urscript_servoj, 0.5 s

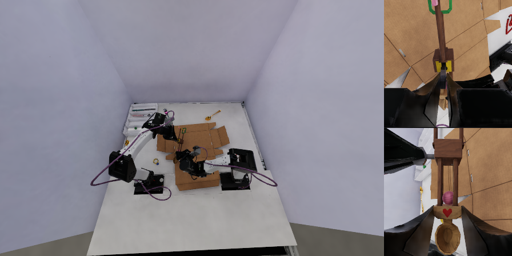R joints 85 97 42 22 58 85, 161 86 124, 89 37 -27, 0 -60 -80, 40. L joints -21 80 63 -43 29 -17, 254 112 168, 24 -60 -76, -27 -79 55, 8. Camera -167 16 957, 54 -3 -84, -3 -100 1
servoj([1.4793, 1.6854, 0.7342, 0.3867, 1.0119, 1.4809]) # right
rq_move(146) # right
servoj([-0.3727, 1.4025, 1.0990, -0.7535, 0.5056, -0.3003]) # left
rq_move(234) # left

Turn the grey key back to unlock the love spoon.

servoj([1.4791, 1.6854, 0.7342, 0.3854, 1.0123, 1.4778]) # right
rq_move(255) # right
servoj([-0.3730, 1.4022, 1.0973, -0.7558, 0.5066, -0.2978]) # left
rq_move(153) # left
